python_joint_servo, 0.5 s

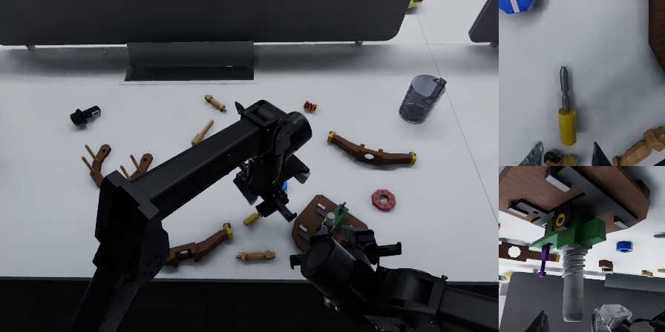R joints 60 67 36 -24 44 -141, 245 -134 114, 77 -1 -63, -6 99 -9, 30. L joints -45 136 125 -83 -2 10, 325 1 55, -6 8 -99, -80 -60 1, 30. Camera 4 4 707, 54 2 -84, -1 -100 -3
right.servo_j([1.055, 1.172, 0.621, -0.420, 0.766, -2.466])
right.gripper.move(0.030)
left.servo_j([-0.779, 2.376, 2.188, -1.457, -0.040, 0.170])
left.gripper.move(0.030)

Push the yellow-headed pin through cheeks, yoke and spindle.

right.gripper.move(0.031)
left.servo_j([-0.770, 2.379, 2.095, -1.383, -0.045, 0.159])
left.gripper.move(0.032)
